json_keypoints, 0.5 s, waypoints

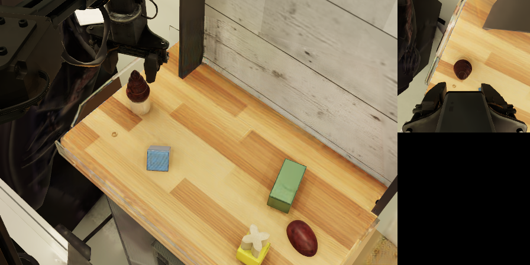R 280 172 105, -1 0 -100, 44 -90 -1, 45. Camera 32 -161 587, 40 35 -84, 66 -75 0
{"arm": {"points": [281.1, 171.0, 224.6, 266.0, 200.8, 104.9, 294.5, 142.4, 104.4]}}

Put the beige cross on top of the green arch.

{"arm": {"points": [265.6, 99.2, 245.8, 252.6, 130.1, 126.0, 277.6, 69.3, 125.6]}}
